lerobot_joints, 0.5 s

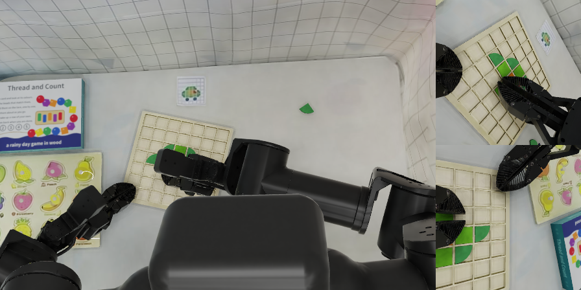R joints -18 -19 72 -94 -16 45 4, 248 115 23, 18 55 -82, 95 -32 0, 8. L joints 33 37 -11 -93 0 -4 -29, 217 210 21, 41 -59 -70, -82 -57 0, 0. Camera 95 17 1264, 16 -2 -99, -10 -99 0
{"right_j1.pos": -18.0, "right_j2.pos": -19.0, "right_j3.pos": 71.6, "right_j4.pos": -94.3, "right_j5.pos": -15.9, "right_j6.pos": 44.9, "right_j7.pos": 3.7, "right_grip.pos": 7, "left_j1.pos": 32.6, "left_j2.pos": 37.0, "left_j3.pos": -11.4, "left_j4.pos": -92.5, "left_j5.pos": 0.1, "left_j6.pos": -4.3, "left_j7.pos": -29.0, "left_grip.pos": 0}

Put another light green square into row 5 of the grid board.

{"right_j1.pos": -17.8, "right_j2.pos": -20.0, "right_j3.pos": 70.8, "right_j4.pos": -99.4, "right_j5.pos": -16.5, "right_j6.pos": 49.3, "right_j7.pos": 2.5, "right_grip.pos": 33, "left_j1.pos": 32.8, "left_j2.pos": 37.0, "left_j3.pos": -11.4, "left_j4.pos": -92.7, "left_j5.pos": 0.0, "left_j6.pos": -3.7, "left_j7.pos": -28.9, "left_grip.pos": 0}
